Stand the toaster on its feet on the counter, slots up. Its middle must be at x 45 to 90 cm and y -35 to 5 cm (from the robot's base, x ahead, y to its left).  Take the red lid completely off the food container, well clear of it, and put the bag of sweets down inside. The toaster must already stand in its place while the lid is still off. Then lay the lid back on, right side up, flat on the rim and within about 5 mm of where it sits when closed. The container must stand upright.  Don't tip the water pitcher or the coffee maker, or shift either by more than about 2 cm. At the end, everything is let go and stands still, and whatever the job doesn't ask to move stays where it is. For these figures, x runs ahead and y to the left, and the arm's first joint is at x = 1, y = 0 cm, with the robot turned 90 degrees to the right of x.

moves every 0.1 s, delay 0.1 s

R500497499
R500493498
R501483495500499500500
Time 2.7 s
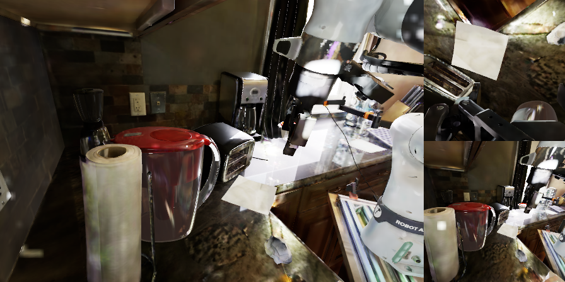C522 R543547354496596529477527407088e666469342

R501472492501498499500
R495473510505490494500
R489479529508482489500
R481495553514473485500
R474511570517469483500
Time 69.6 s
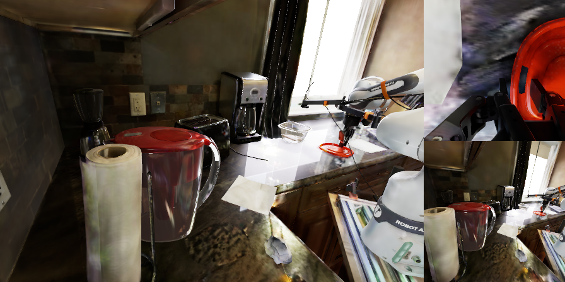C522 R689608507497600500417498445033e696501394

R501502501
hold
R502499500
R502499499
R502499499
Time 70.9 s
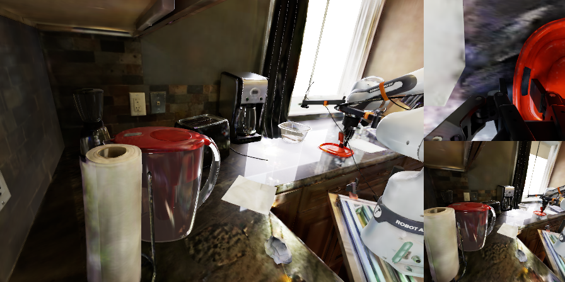C522 R690609507500600500416500445033e696500395

R499500500500500500467
R499500499500500500470
R499500499500500500480
R499500499500500500490
R499500499500500500490
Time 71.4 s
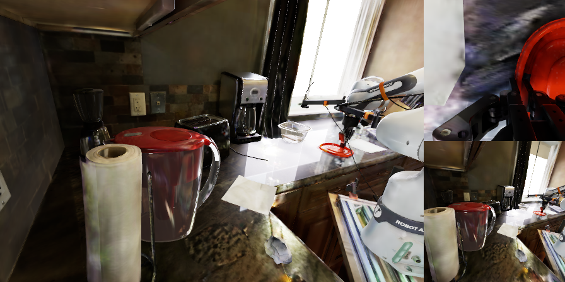C522 R690609507500600500416500445010e695500395

R499500499500500500490
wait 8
R500497500
R500493500
R500483500
R500473500
R498457500
R497446497
R489434499
R482426502497499501490
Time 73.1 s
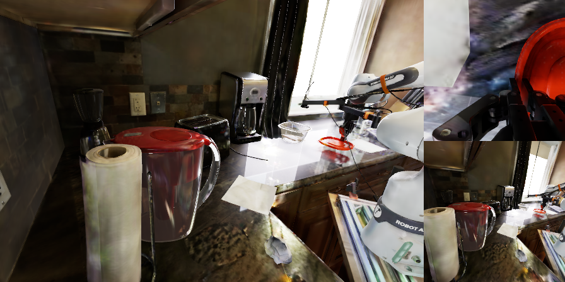C522 R688598509501600502416502446010e693496393

R466430510497499501490
R454437516497499501490
R441455523497499501490
R433470528497500502490
R430486531497500502490
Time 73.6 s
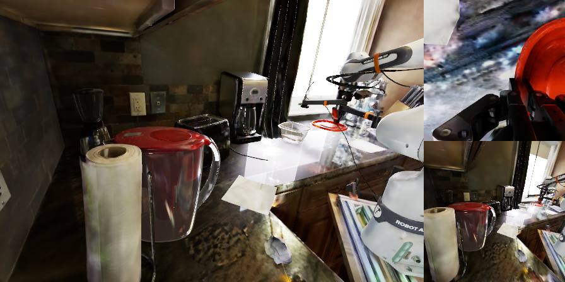C522 R673576515502600503416503445010e685489395

R431495532496501502490
R440502530496501503490
R446505529496501503490
R457507525496501504490
R466509522496502504490
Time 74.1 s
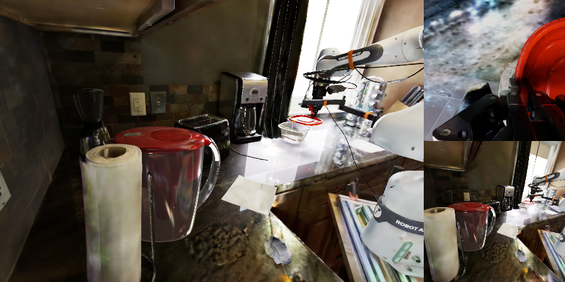C522 R646574525504600503417505444010e674490408

R479509517496502504490
R488508513496501504490
R497506509496501504490
R502505506496501503490
R504505504497501503490
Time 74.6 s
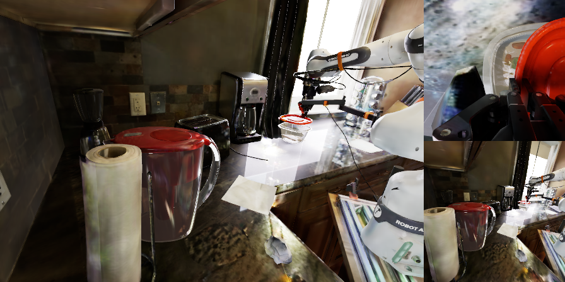C522 R637575530502600503417503445010e670493414

R504505503497501502490
R503505502497501502490
R503505502497501502490
R502505502497500502490
R501504503
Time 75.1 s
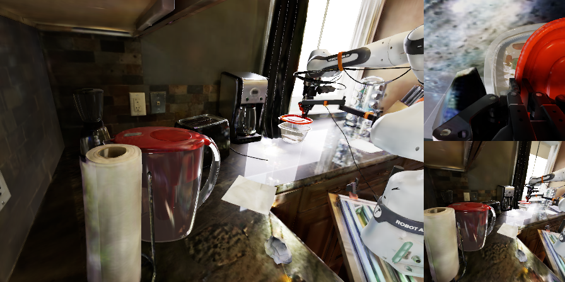C522 R638575530501600501416502446010e670494415

R500502503
R499499502
R499497500
R499496499
R500497498
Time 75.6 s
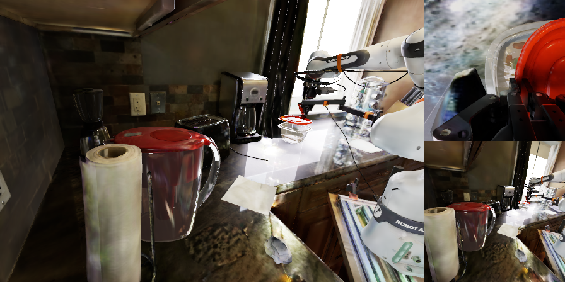C522 R638577531499600499416499446010e671497416

R501498498
R502499498
R503500498
R503500498
R503500498
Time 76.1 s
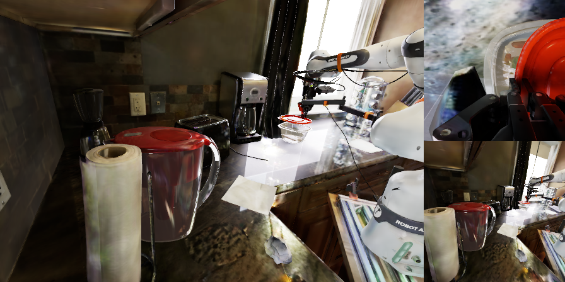C522 R637576531499600499416499445010e671497416

R502500498
R502500498
R501500498
R501500498
R500500498
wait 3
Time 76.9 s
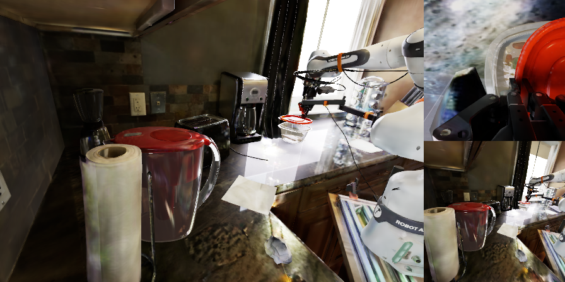C522 R638576531500600499416499445010e671497416

hold
hold
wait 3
R501502506501499501490
R502504510501497501490
R505509519501493502490
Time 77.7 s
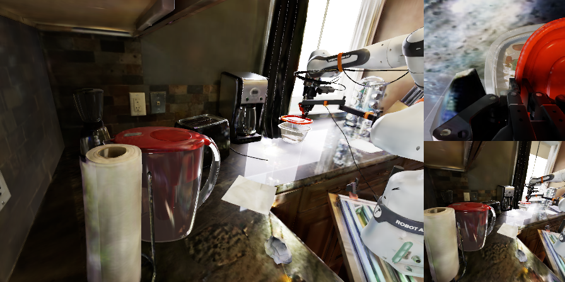C522 R638576531500600499417500445010e671497416

R507513529502490504490
R505519532502491504490
R501525531502493505490
R497528525501495504490
R494527519501497504490
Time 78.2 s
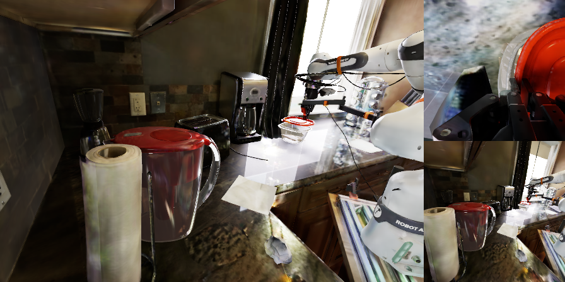C522 R642580535500600500422500438010e671499418

R494523516501498503490
R494519514501499503490
R495514513501499503490
R495511513
R495509513
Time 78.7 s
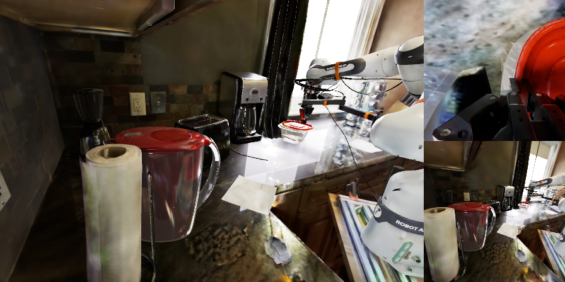C522 R642586536499600499423499436010e672503420

R495508512
R495507512
R495507512
R495507512
R495507512
R495506511
R497505508
